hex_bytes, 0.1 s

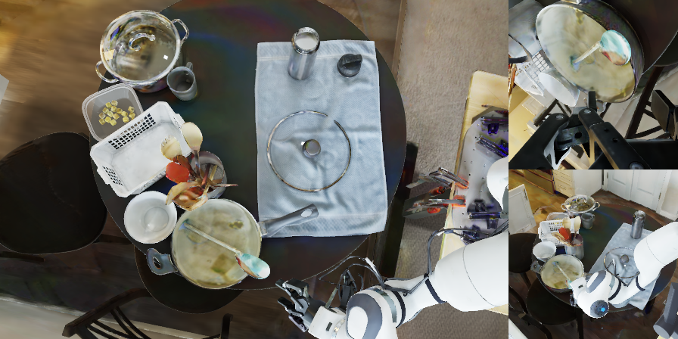R 74 1183 -89, -63 67 39, 10 58 -81, 55. Camera 1383, 0 98 20, 100 0 0

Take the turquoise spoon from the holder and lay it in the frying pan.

8017FC7F97F77FF7FE5FB
